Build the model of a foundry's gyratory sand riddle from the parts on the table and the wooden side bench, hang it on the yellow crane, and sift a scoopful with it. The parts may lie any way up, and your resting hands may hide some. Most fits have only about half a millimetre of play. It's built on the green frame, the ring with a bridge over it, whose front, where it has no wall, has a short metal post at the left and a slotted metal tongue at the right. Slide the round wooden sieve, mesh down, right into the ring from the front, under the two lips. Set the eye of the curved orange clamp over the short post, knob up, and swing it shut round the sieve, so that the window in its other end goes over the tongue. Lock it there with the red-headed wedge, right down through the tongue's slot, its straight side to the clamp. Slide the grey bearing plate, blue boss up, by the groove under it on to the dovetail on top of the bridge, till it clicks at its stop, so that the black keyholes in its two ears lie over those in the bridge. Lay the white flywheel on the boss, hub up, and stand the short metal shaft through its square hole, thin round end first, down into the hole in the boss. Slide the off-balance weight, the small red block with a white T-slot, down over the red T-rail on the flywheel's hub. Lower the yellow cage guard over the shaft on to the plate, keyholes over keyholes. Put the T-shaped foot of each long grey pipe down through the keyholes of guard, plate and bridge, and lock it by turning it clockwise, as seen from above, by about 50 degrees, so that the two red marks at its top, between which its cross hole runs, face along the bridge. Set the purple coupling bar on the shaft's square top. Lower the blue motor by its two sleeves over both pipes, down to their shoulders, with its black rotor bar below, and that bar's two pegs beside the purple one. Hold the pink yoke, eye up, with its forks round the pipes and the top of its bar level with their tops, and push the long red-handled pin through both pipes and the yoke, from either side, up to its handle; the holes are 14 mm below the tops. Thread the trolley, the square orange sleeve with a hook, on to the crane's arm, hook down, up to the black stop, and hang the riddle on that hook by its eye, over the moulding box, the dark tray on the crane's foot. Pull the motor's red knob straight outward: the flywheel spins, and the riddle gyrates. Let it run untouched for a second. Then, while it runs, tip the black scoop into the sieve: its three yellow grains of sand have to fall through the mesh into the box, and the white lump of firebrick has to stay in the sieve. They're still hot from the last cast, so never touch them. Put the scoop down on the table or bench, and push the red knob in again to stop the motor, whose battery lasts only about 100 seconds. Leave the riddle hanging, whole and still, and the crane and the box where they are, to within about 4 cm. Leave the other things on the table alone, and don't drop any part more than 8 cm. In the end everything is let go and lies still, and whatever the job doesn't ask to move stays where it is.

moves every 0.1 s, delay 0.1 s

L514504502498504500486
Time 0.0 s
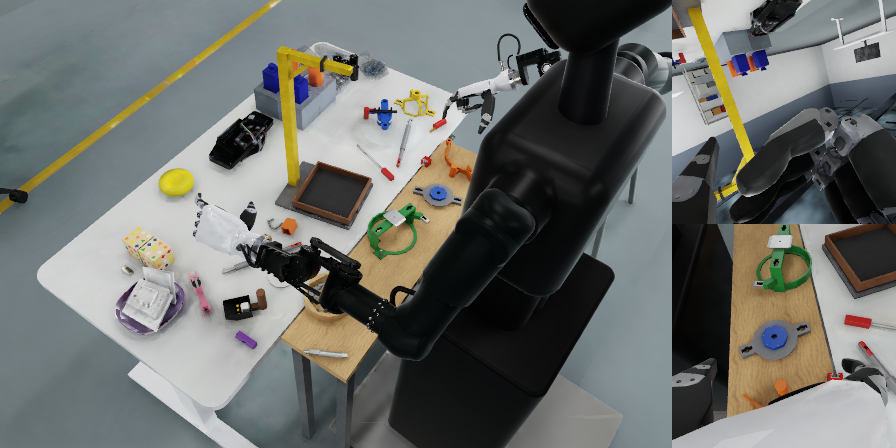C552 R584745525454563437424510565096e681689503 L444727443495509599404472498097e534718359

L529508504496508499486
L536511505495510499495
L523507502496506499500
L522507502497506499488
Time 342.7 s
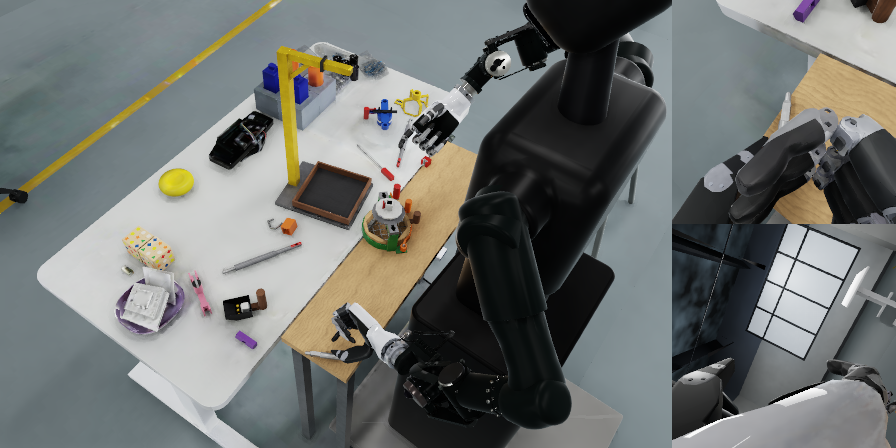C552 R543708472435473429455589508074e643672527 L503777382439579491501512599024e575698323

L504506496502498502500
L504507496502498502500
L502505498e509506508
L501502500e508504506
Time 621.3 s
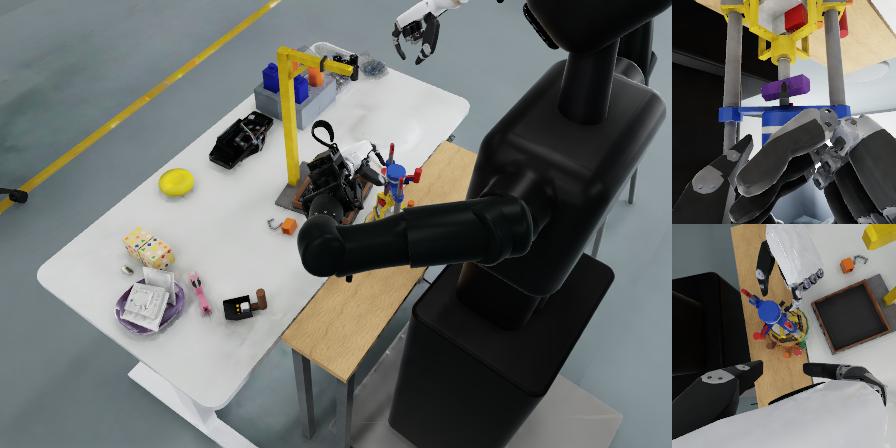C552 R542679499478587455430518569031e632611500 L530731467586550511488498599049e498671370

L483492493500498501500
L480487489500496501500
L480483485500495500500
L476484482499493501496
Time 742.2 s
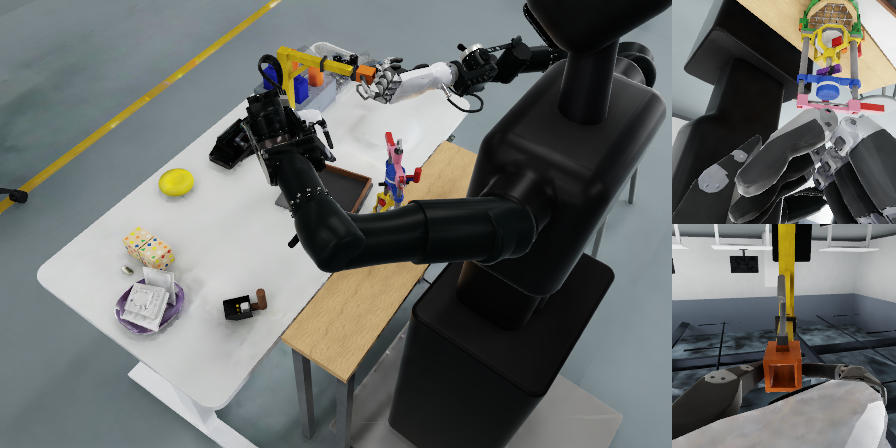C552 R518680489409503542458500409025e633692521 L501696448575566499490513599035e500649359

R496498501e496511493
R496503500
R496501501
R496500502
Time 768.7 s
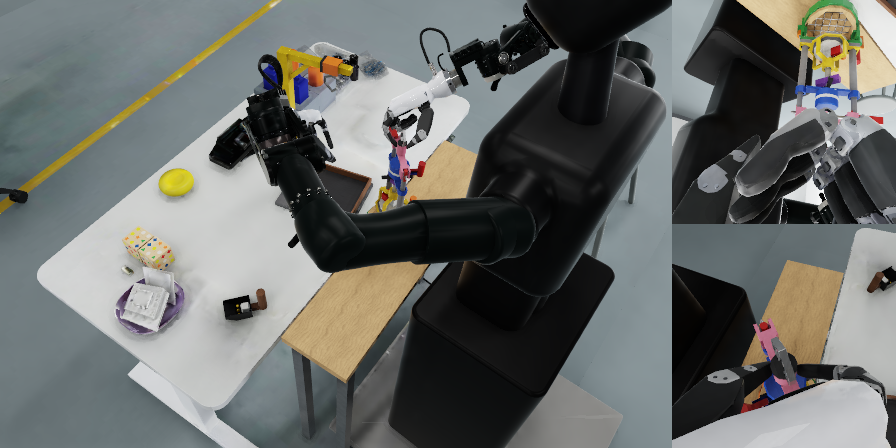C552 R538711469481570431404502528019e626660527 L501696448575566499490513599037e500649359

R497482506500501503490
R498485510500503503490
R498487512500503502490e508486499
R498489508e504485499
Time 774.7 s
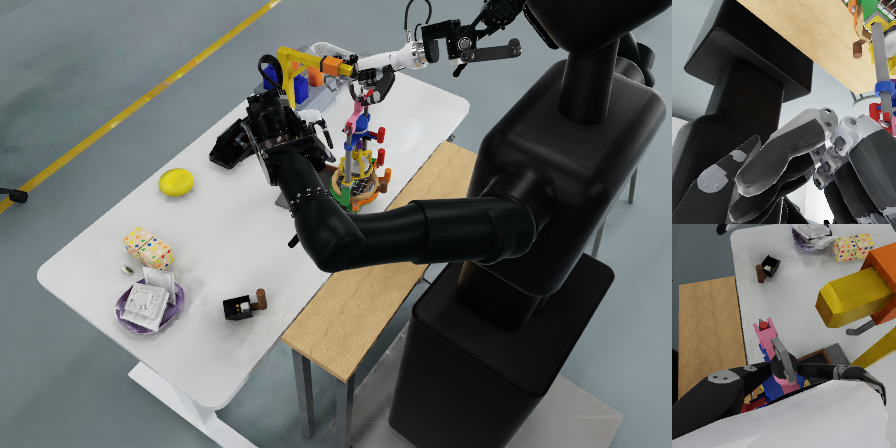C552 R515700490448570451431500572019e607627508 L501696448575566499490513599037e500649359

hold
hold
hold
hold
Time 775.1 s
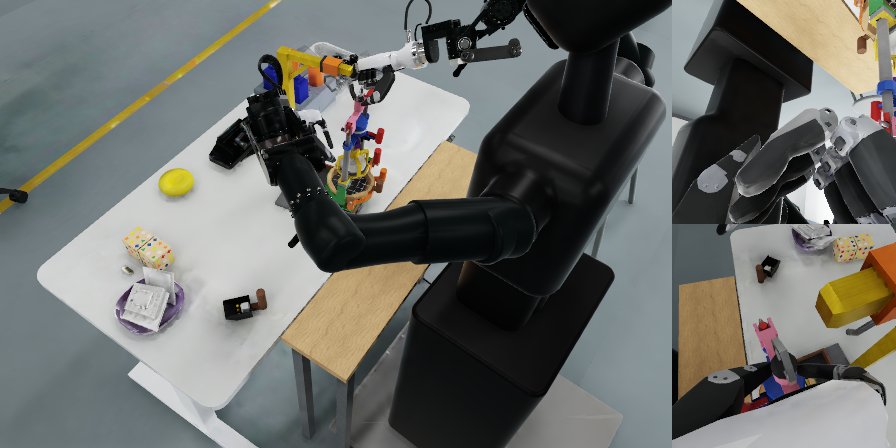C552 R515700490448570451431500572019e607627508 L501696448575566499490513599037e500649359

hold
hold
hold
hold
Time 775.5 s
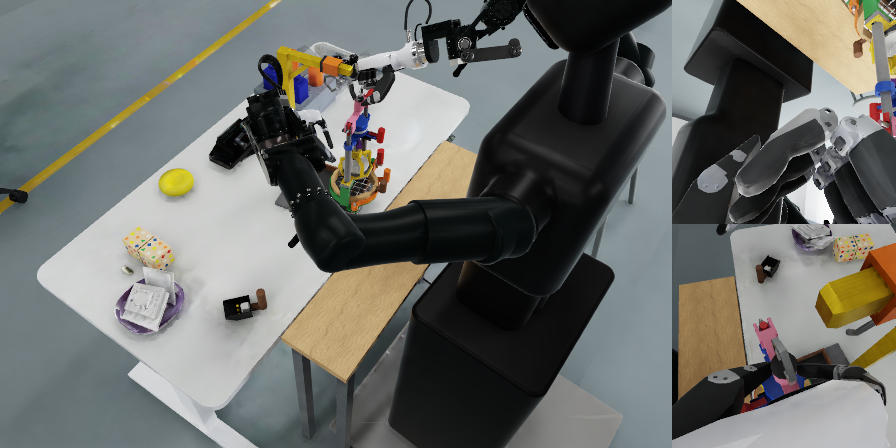C552 R515700490448570451431500572019e607627508 L501696448575566499490513599037e500649359

hold
hold
hold
hold
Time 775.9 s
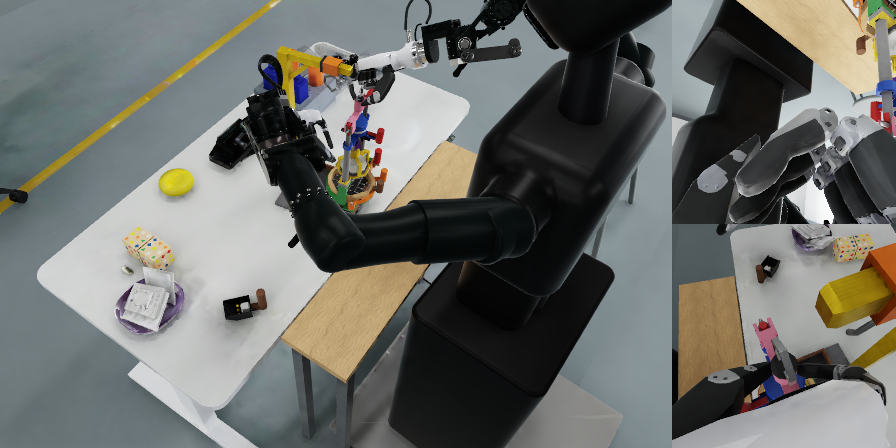C552 R515700490448570451431500572019e607627508 L501696448575566499490513599037e500649359

hold
hold
hold
hold
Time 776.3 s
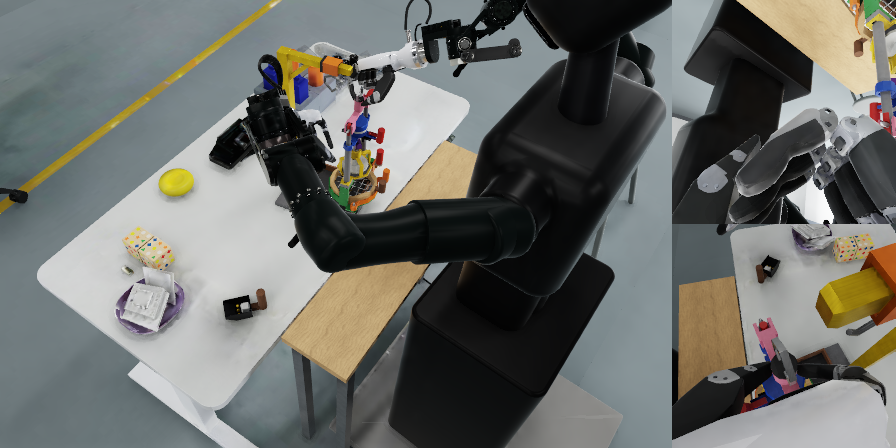C552 R515700490448570451431500572019e607627508 L501696448575566499490513599037e500649359

hold
hold
hold
hold
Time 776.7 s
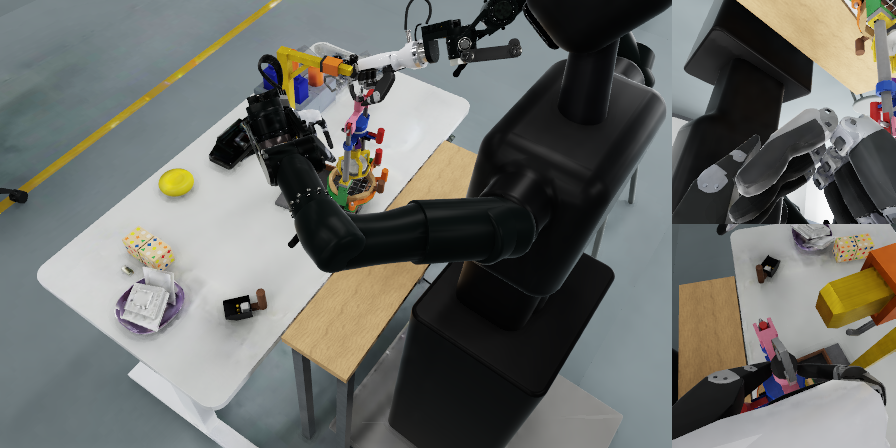C552 R515700490448570451431500572019e607627508 L501696448575566499490513599037e500649359

hold
hold
hold
hold
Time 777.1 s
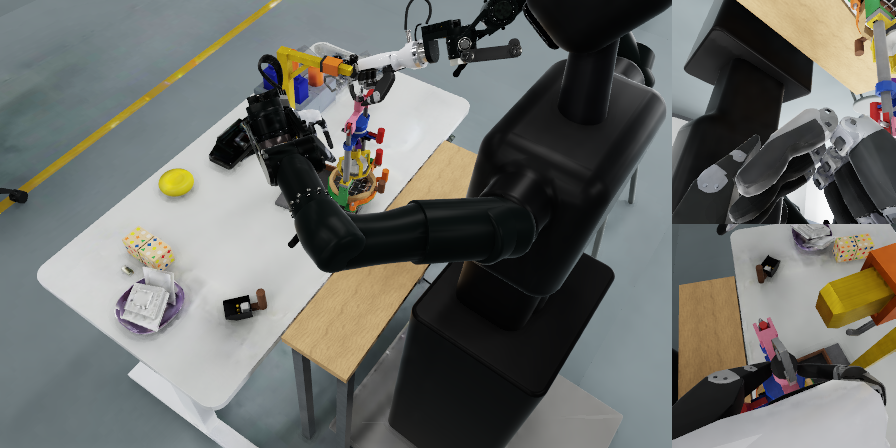C552 R515700490448570451431500572019e607627508 L501696448575566499490513599037e500649359

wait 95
R498500500
R496500501
R496501501
R496502501500501499490e494495492
R496503501e494494490
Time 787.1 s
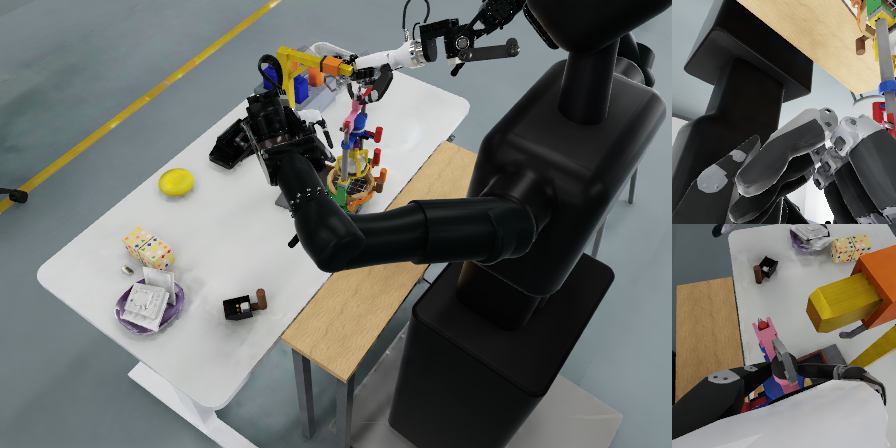C552 R514700491448570451432500573019e607627507 L501696448575566499490513599038e500649359

R495499499
R495500501
R496501501501500499490
R496502502
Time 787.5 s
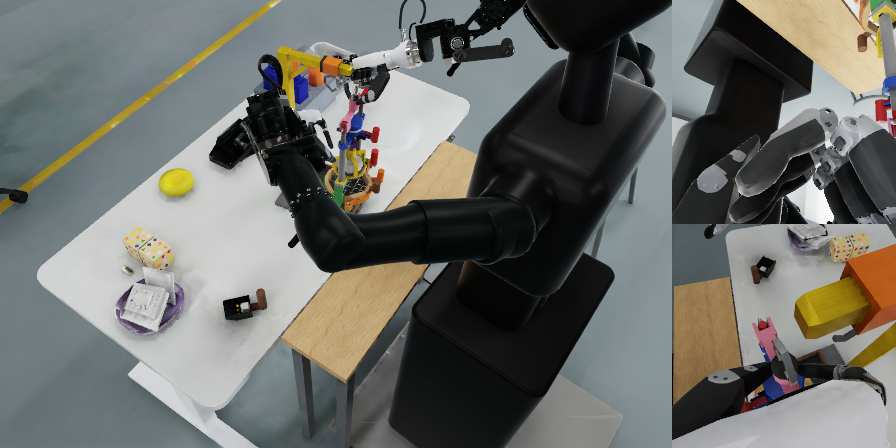C552 R512700491448571452432500573019e605626505 L501696448575566499490513599038e500649359

R496503502
R496502502e495497493
R497503502500500498490e495496492
R495499500
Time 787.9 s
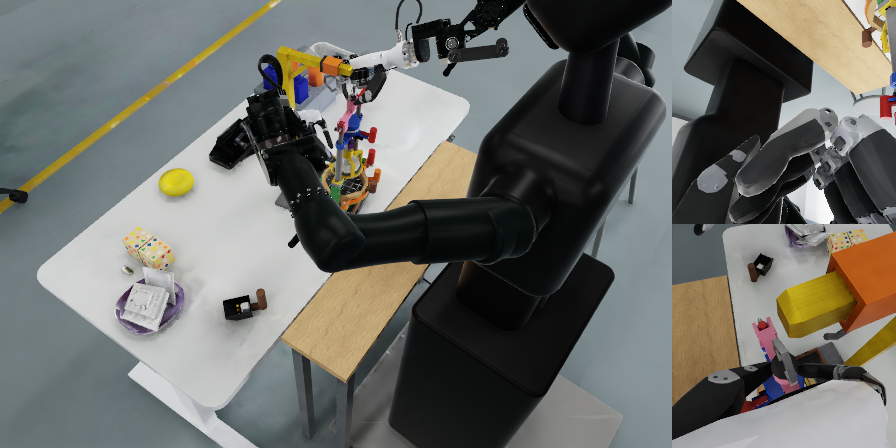C552 R511701492449572452432501573019e603626504 L501696448575566499490513599038e500649359

R495500501
R496502501
R497503502
R497503502500501499490
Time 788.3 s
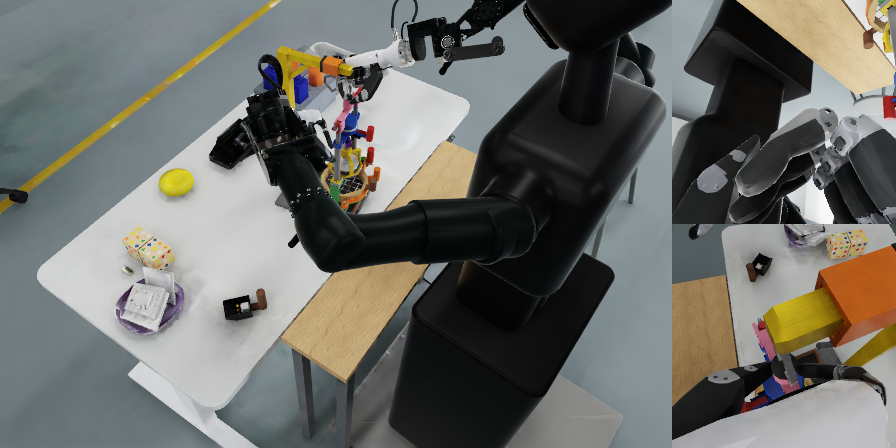C552 R509701492449572453432500573019e602626502 L501696448575566499490513599038e500649359

R497503502e495498493
R496503502e495498493
R495500500501500499490
R495500501
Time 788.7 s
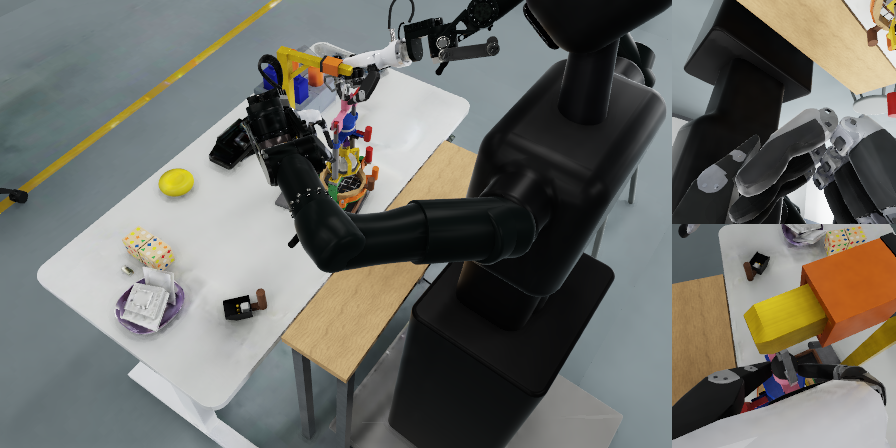C552 R508702493450573453433501574019e600626501 L501696448575566499490513599038e500649359

R496501502
R496501503
R497503502
R497503502
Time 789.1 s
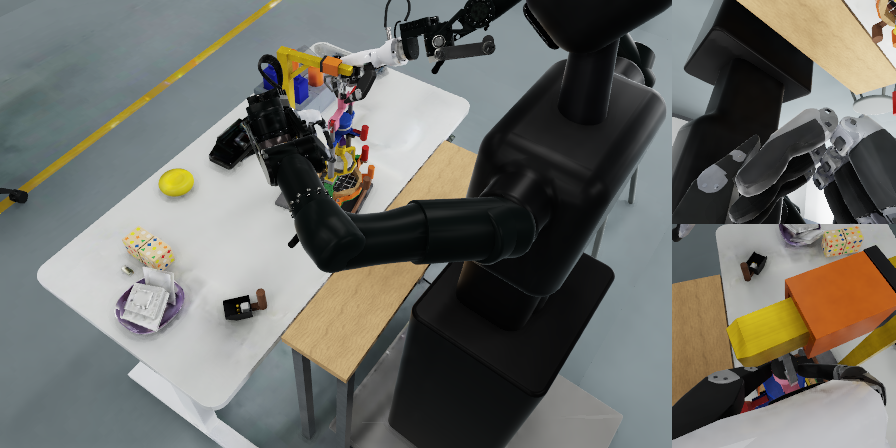C552 R506701494450573454433501574019e599626500 L501696448575566499490513599038e500649359

R497503502
R496502503
R496502502e496500495
R496502502e496500495
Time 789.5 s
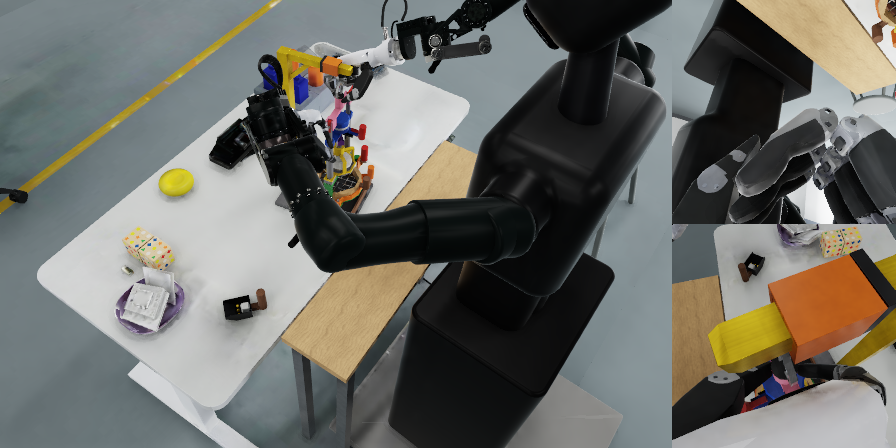C552 R504702495450573453433501574019e598627500 L501696448575566499490513599038e500649359

R496500501
R496499502
R496501502
R496502502
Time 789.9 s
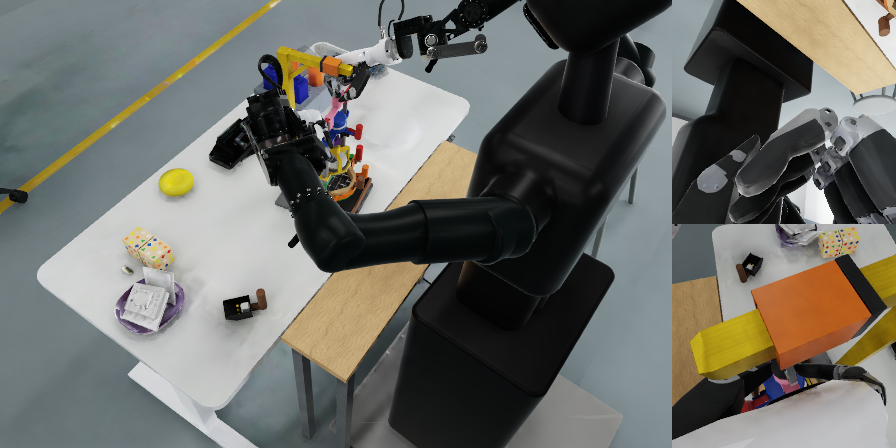C552 R503701495450573454433501574019e597627499 L501696448575566499490513599038e500649359

R497502502
R497502502
R497502502
R499503501
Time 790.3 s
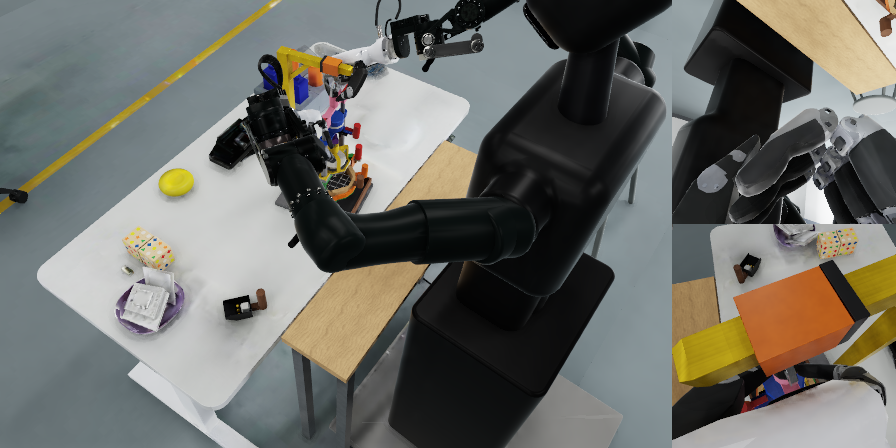C552 R501701496450573454433501574019e597628498 L501696448575566499490513599038e500649359

R502504500
R504504500
R503503500
R501503501
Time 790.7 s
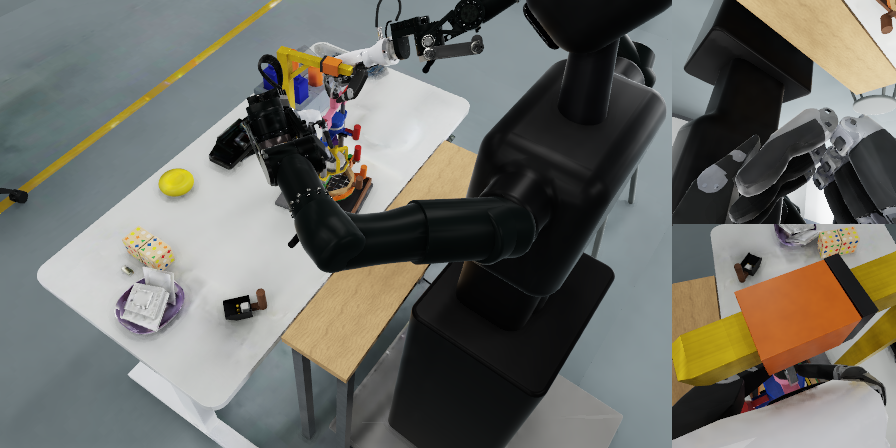C552 R502702496450573453433501574019e596628498 L501696448575566499490513599038e500649359

R499504502
R499506502
R500505502
R499504502
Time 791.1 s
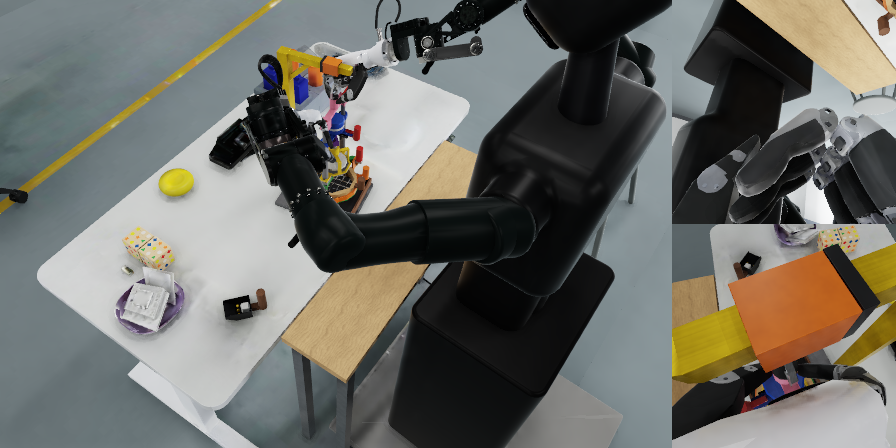C552 R502703496450573453433501574019e596629499 L501696448575566499490513599038e500649359

R499505502
R499506501
R499505501
R499502501
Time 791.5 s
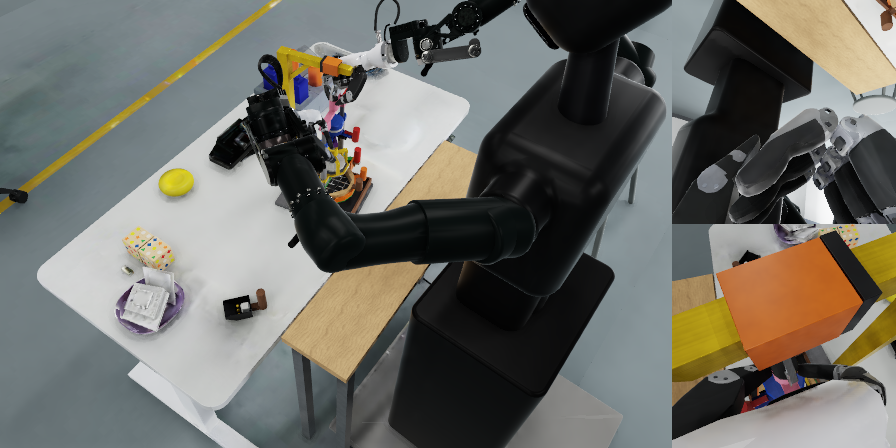C552 R501705496450573453433501574019e595629499 L501696448575566499490513599038e500649359

hold
hold
hold
hold
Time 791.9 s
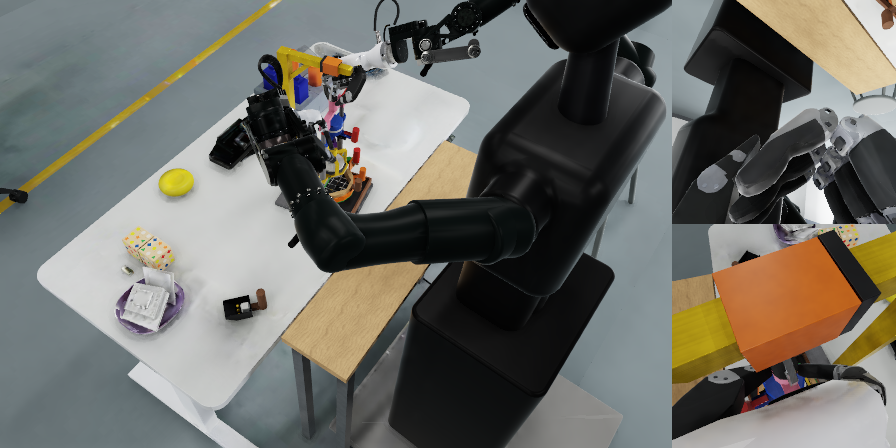C552 R501705496450573453433501574019e595630499 L501696448575566499490513599038e500649359

hold
hold
hold
hold
R501502500
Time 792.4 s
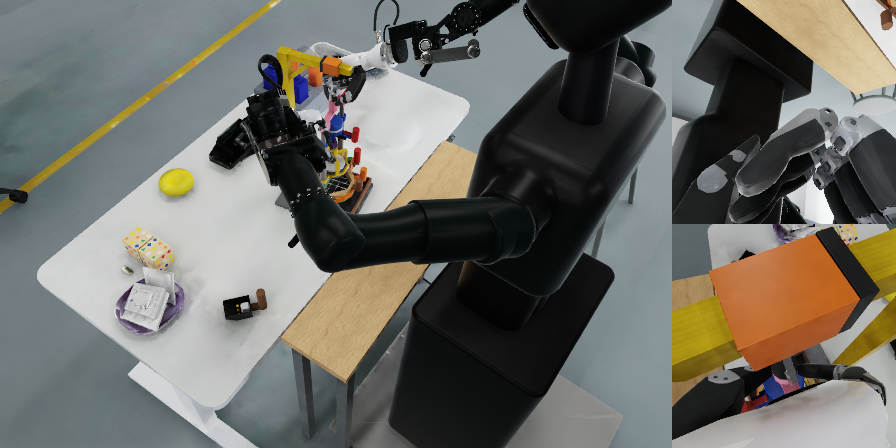C552 R501705496450573454433501574019e595630499 L501696448575566499490513599038e500649359

R500504500
R500505500
R501504500
R502505500
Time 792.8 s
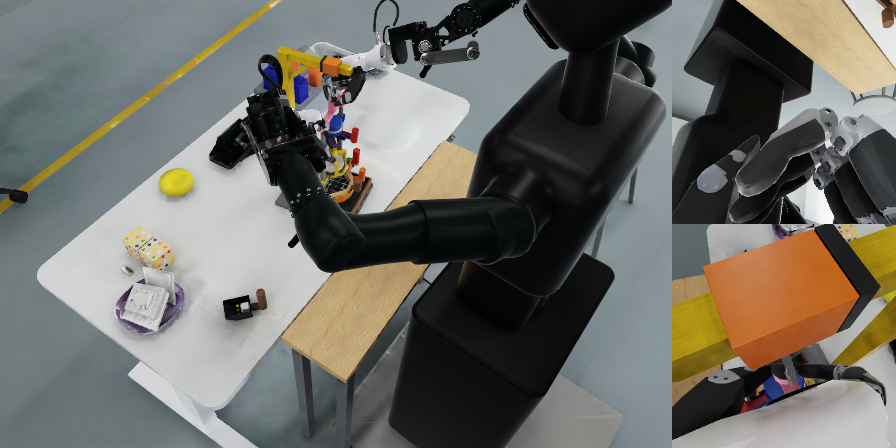C552 R501705497449573454433500574019e595630499 L501696448575566499490513599038e500649359

R502507499
R502509499
R503509499
R500500500500500500490
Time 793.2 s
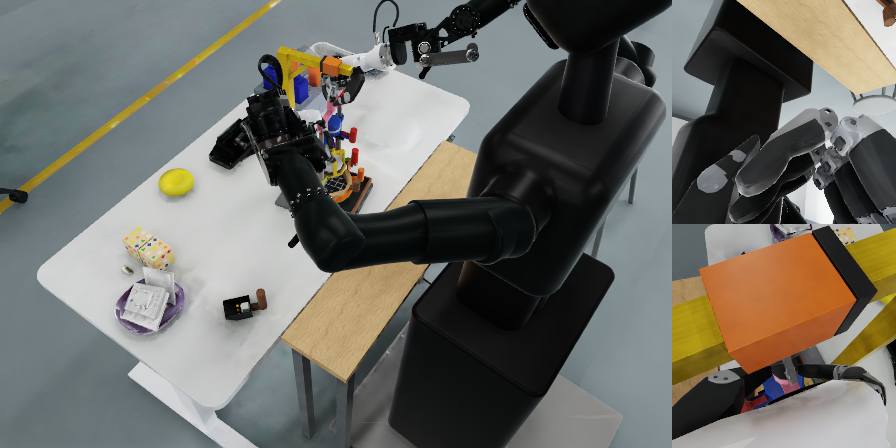C552 R500705497448572454433499574019e594631499 L501696448575566499490513599038e500649359

hold
hold
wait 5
R500501500500500500515
R500501500500500500515
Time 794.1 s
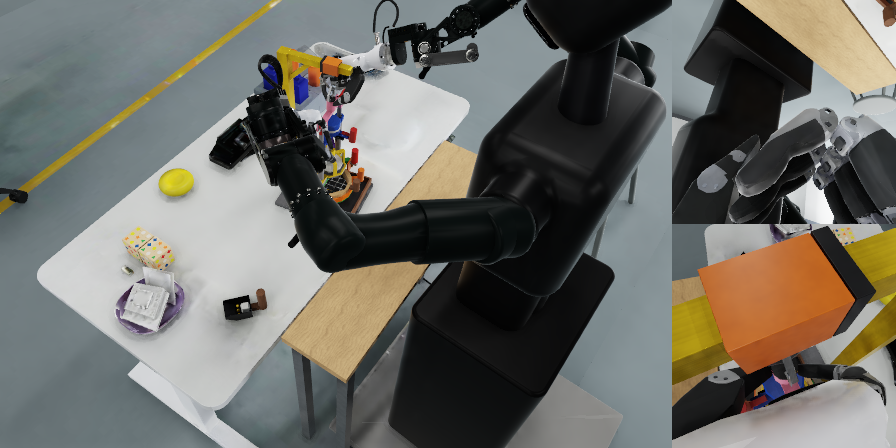C552 R500705497448572454433499574019e594631499 L501696448575566499490513599038e500649359

R500501500500500500512
hold
hold
hold
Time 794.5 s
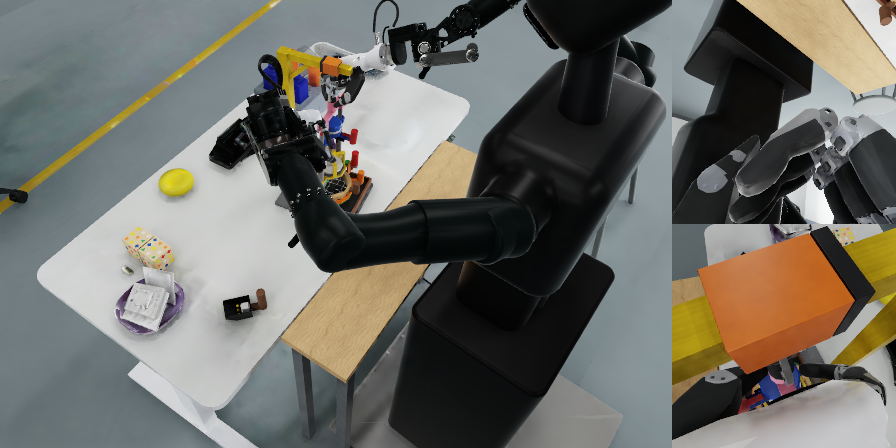C552 R500705497448572454433499574024e594631499 L501696448575566499490513599038e500649359

hold
hold
hold
hold
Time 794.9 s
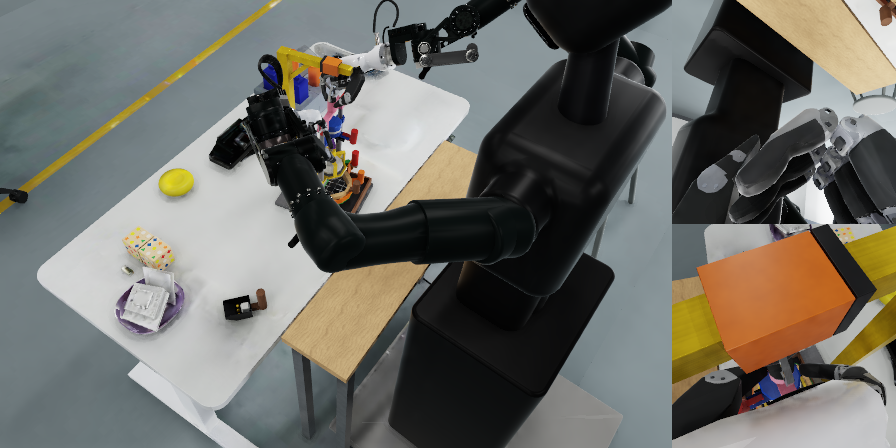C552 R500706497448572454433499574024e594631499 L501696448575566499490513599038e500649359

hold
hold
hold
hold
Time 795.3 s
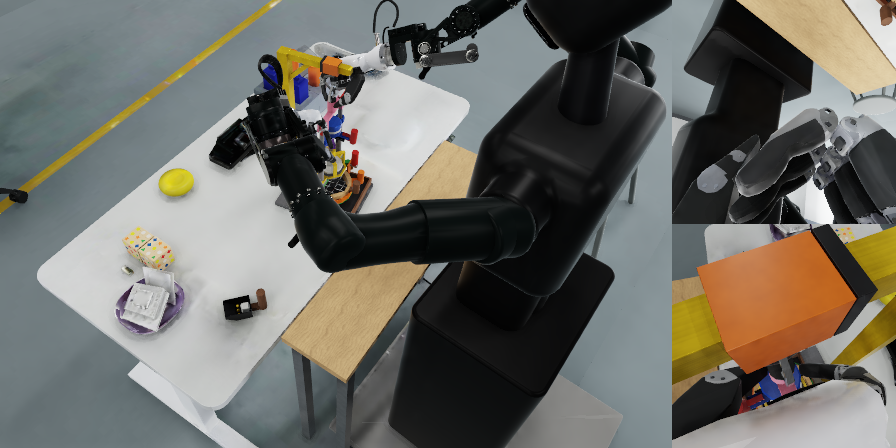C552 R500706497448572454433499574024e594631499 L501696448575566499490513599038e500649359

hold
hold
hold
hold
hold
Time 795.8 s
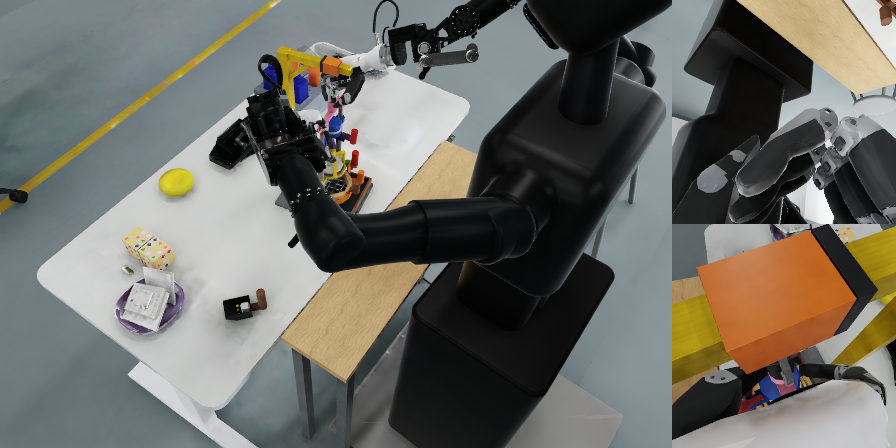C552 R500706497448572454433499574024e594631499 L501696448575566499490513599038e500649359

hold
hold
hold
hold
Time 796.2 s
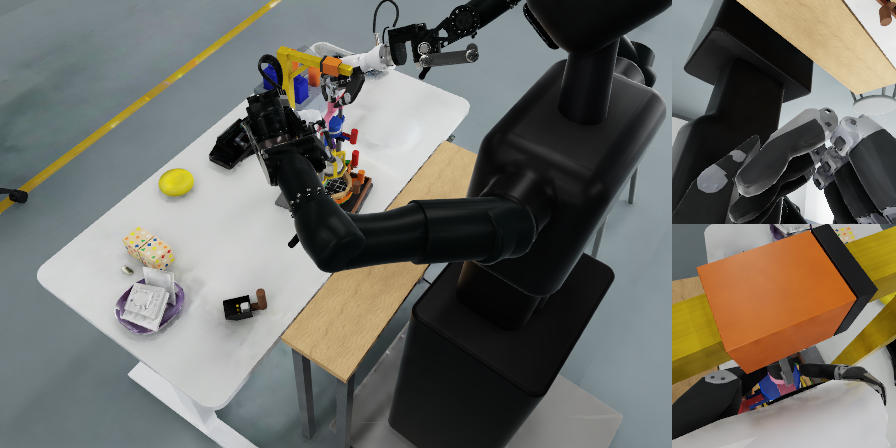C552 R500706497448572454433499574025e594631499 L501696448575566499490513599038e500649359

hold
hold
hold
hold
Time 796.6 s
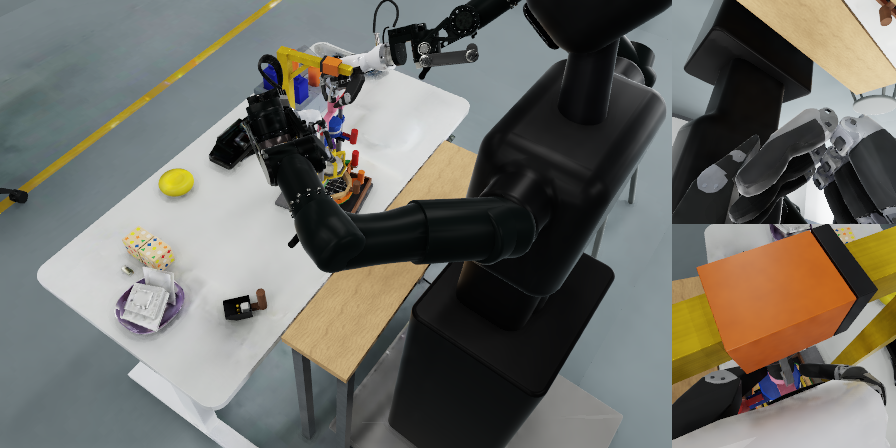C552 R500706497448572454433499574025e594631499 L501696448575566499490513599038e500649359

hold
hold
hold
hold
hold
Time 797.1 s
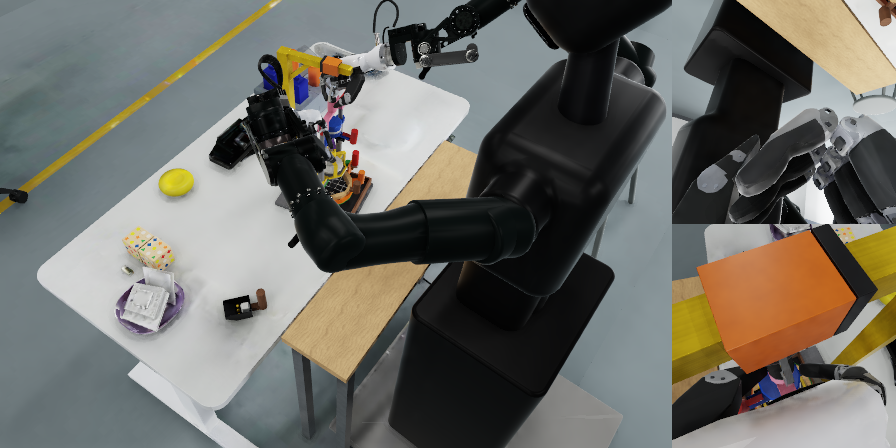C552 R500706497448572454433499574025e595631499 L501696448575566499490513599038e500649359

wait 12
R505493504
R511486509
R513480513
R512479513
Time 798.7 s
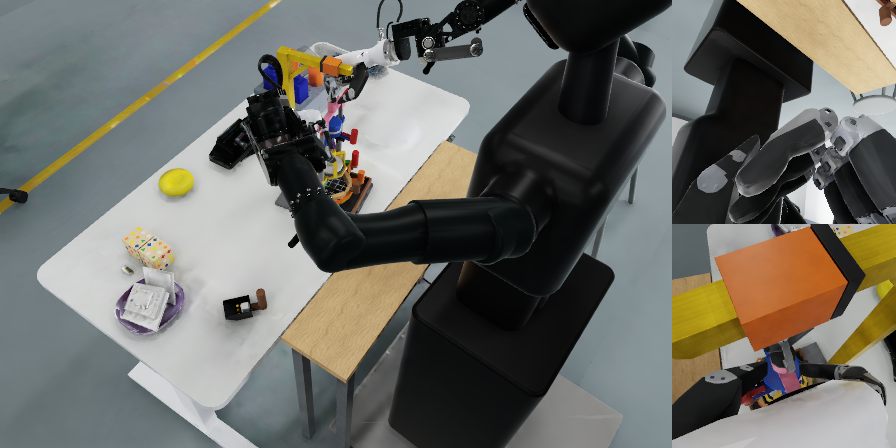C552 R503703499449573454433500574025e597629500 L501696448575566499490513599038e500649359

R507486508
R502493503
R500498499
hold
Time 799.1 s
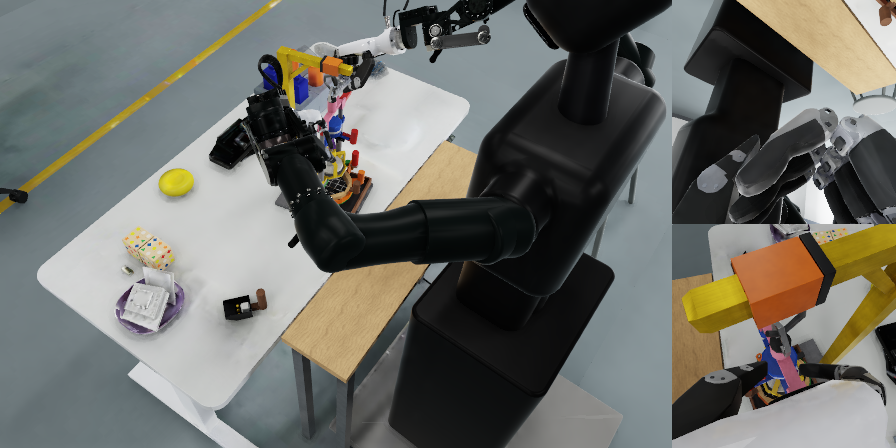C552 R505699502448572454433499574025e601626501 L501696448575566499490513599038e500649359

hold
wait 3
L495505495503492500500
L490509490505485499500
L487513485505482499500
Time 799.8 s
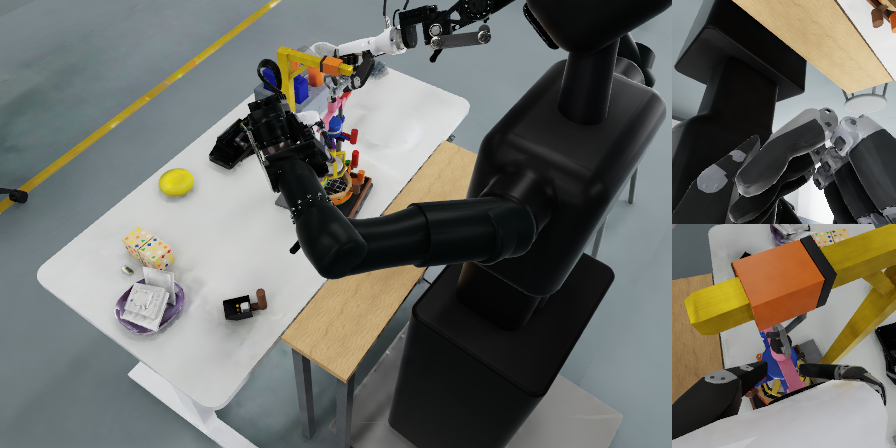C552 R505699501448572454433499574025e601626501 L500697447575566506483510598038e501650355

L489513486505481499500
L489514485505481498500
L489514485505482498500
L489516485505482499500
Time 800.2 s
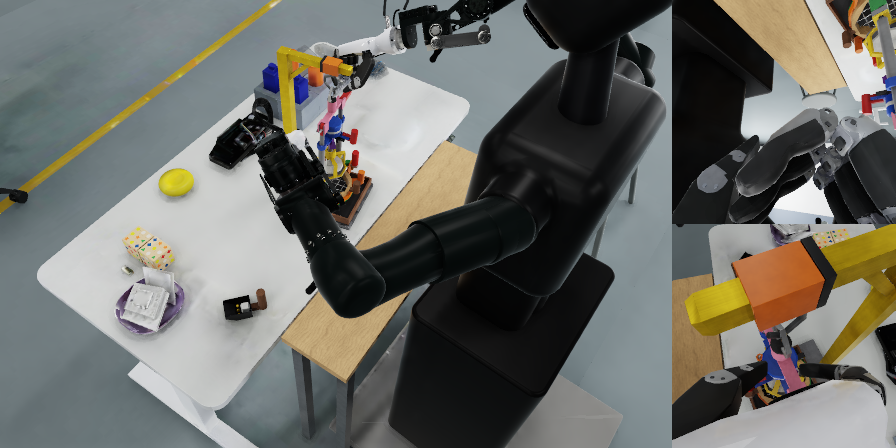C552 R505699501448572454433499574025e601626501 L495702442571563532457502590038e507651342

L490516485505482499500
L490517485505482498500
L489518485505481498500
L490520485505481498496
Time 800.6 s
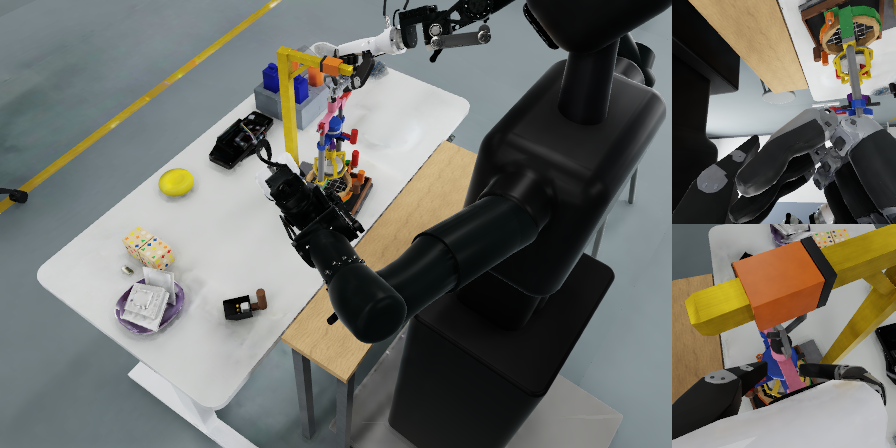C552 R505699501448572454433499574025e601626501 L490708437560558555435496576038e512651334

L490521485505482498500
L490522485505482497500
L490523485505482497500
L491525486505482498500
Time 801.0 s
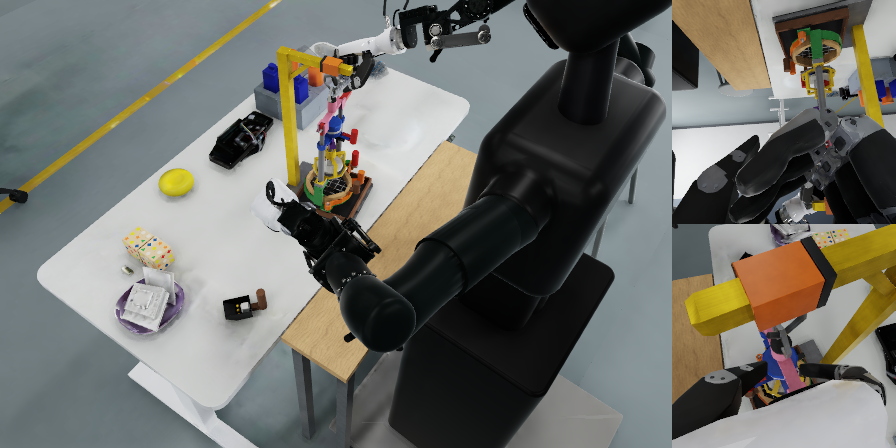C552 R505699501448572454433499574025e601626501 L485715432543552574417491555038e515652331

L492527487505482498500
L493529487504482497500
L492529487505482497500
L492531487505482497500
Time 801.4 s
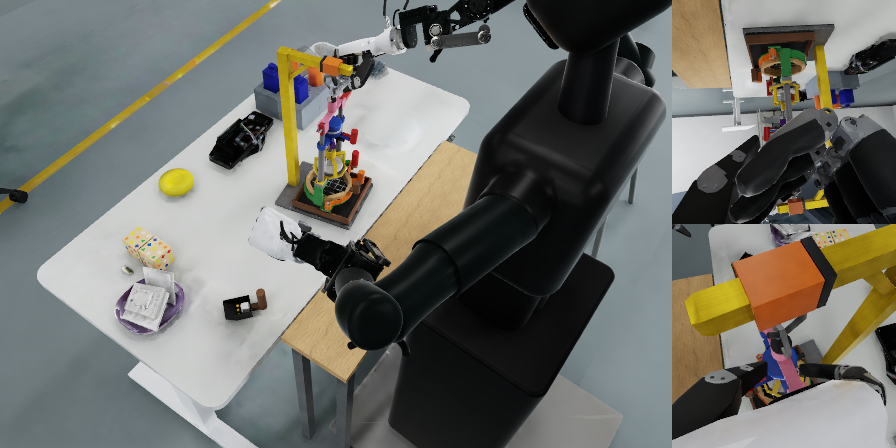C552 R505699501448572454433499574025e601626501 L480725427522544587405489530038e513657332

L491533486505482497500
L487538481506477497500e537581479
L483544474507473496500e548587484
L482548470507472495500e555582492
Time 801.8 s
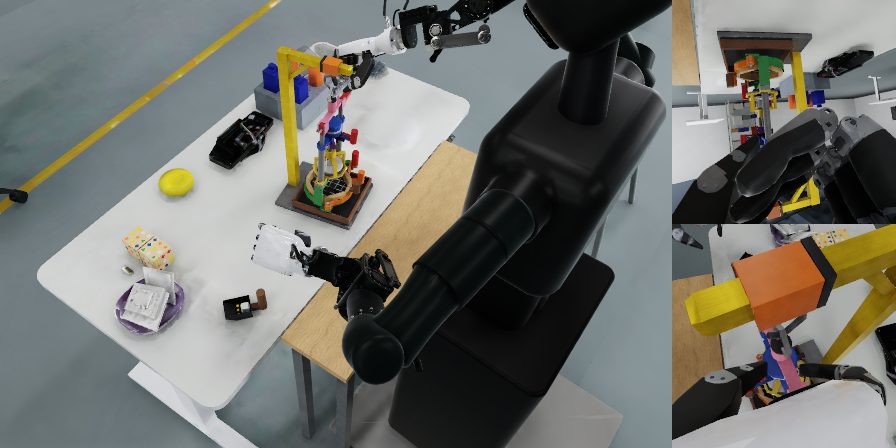C552 R505699501448572454433499574025e601626501 L476733426505537593401488510038e518676330

L487547473505475494500
L495525488503487497500
L494521492504489498500e528531510
L489527490505485499500e539540519
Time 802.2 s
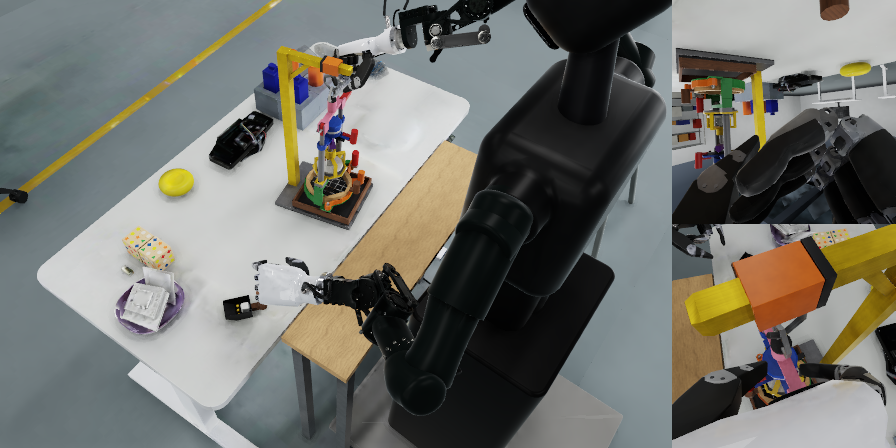C552 R505699501448572454433499574025e601626501 L471747418480531593402492482038e534700331

L495525491503488498500
L495522492503489498500
L492522491504488499500
L493523493504488499500e529524525
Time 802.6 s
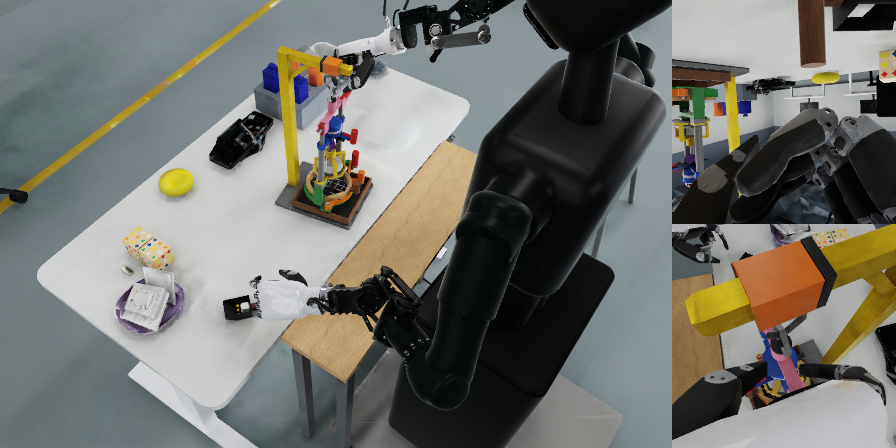C552 R505699501448572454433499574025e601626501 L468757415465526590407495465038e545711337

L496513495502493499500e523516518
L498512496502494499500
L497512495502494500500
L497512496502494499500
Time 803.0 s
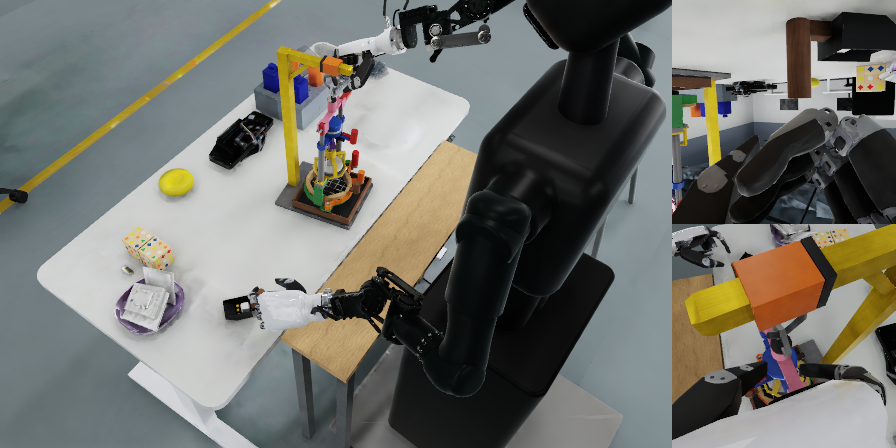C552 R505699501448572454433499574025e601626501 L466763413455523586411497454038e553717345

L496508497502495500500e517510518
L497507498501496500500e520510519
L499510496501496499500
L499508497501496499500
